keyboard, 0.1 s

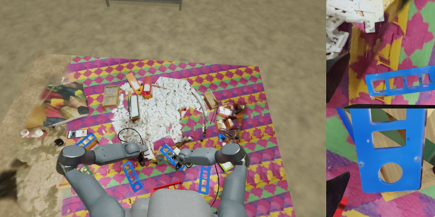R 164 1464 274, 0 100 -1, 71 0 71, 101. L -135 1363 300, 14 99 4, 38 -1 -92, 101. Camera 1513, 1 88 47, 100 -1 0

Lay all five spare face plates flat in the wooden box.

R> a1 L> a1 f1
